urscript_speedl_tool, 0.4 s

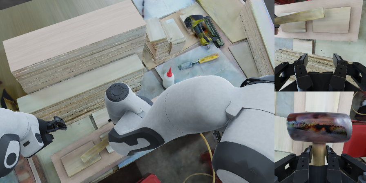R -58 919 313, 0 100 0, 61 0 -79, 28. L -303 828 266, 27 94 22, -81 34 -47, 55. Camera 1097, 0 88 47, 100 0 0

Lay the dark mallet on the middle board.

speedl(in_tool([-0.083, -0.011, 0.020, 0.01, 0.00, 0.17]), a=5) # right
rq_move(254) # right
speedl(in_tool([0.000, 0.000, 0.000, 0.00, 0.00, 0.00]), a=5) # left
rq_move(89) # left
